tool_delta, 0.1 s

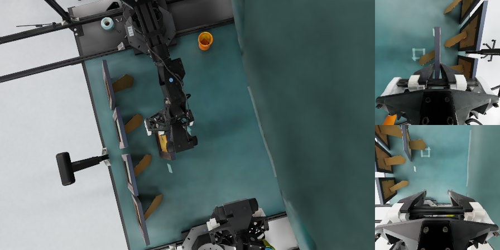R 124 654 -211, -8 94 34, 97 -1 25, 65. L -71 768 8, -20 89 -42, -92 -31 -23, 13. Camera 940, 0 100 4, 100 0 0

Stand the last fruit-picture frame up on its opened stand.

R492501511501497501501 L497499508498501498487
